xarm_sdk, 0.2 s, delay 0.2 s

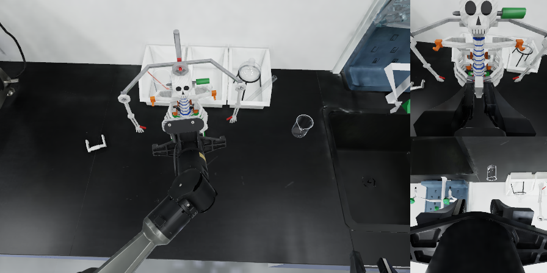R 209 -331 268, 85 -15 -50, 15 99 -4, 33. L 488 41 270, 85 14 -50, 16 -99 -1, 11. Camera 170 -13 839, 47 2 -88, 4 -100 0
right.set_servo_cartesian([209.2, -331.1, 267.7, -176.0, 60.0, 174.6])
right.set_gripper_position(286)
left.set_servo_cartesian([487.6, 41.4, 269.8, -179.4, -59.8, 8.9])
left.set_gripper_position(95)

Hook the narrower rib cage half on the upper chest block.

right.set_servo_cartesian([209.2, -331.2, 267.8, -175.8, 60.1, 174.7])
right.set_gripper_position(295)
left.set_servo_cartesian([497.2, 42.8, 272.0, -179.7, -59.6, 9.0])
left.set_gripper_position(0)
